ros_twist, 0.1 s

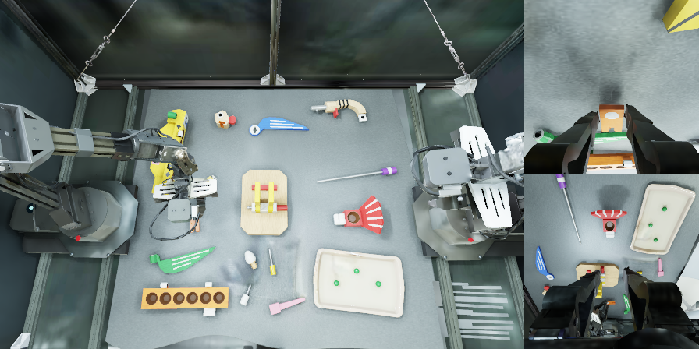R -5 -262 315, 1 29 -96, -100 -4 -2, 25. L 10 215 29, -51 -3 -86, 12 -99 -4, 23. Camera -146 29 828, 32 1 -95, 1 -100 0

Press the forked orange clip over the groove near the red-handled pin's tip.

right_twist: {linear: {x: 0.000, y: 0.000, z: 0.000}, angular: {x: 0.00, y: 0.00, z: 0.00}}
right_gripper: {position: 0.025}
left_twist: {linear: {x: -0.001, y: -0.002, z: 0.009}, angular: {x: 0.00, y: 0.00, z: 0.00}}
left_gripper: {position: 0.000}
